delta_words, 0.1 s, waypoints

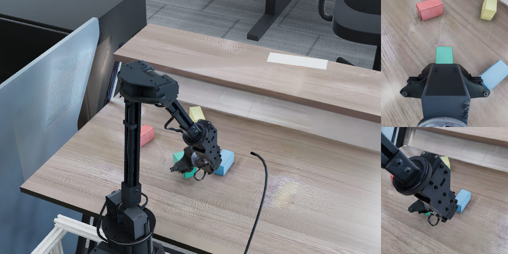R -7 863 1063, -30 70 65, 89 -2 45, 29. Camera 901, 0 58 81, 100 0 0

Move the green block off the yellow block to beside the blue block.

R left 2 down 13 near 4 tipnear 1 close 12
